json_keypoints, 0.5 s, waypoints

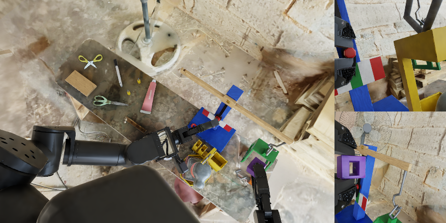R 359 -152 336, 81 55 -19, -2 -30 -95, 40. L 464 26 190, 85 -51 -12, 1 25 -97, 18. Camera 148 18 995, 29 21 -93, 58 -81 0
{"right": {"points": [261.2, -217.7, 358.3, 359.3, -142.6, 364.4, 358.2, -160.5, 307.2]}, "left": {"points": [361.5, 86.9, 205.2, 464.0, 30.6, 172.1, 463.5, 21.0, 208.8]}}

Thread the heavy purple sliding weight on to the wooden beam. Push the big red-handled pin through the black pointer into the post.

{"right": {"points": [261.2, -217.6, 358.4, 358.9, -148.5, 345.4, 358.6, -154.5, 326.3]}, "left": {"points": [362.1, 87.2, 205.1, 464.7, 32.6, 165.4, 464.1, 19.7, 215.8]}}
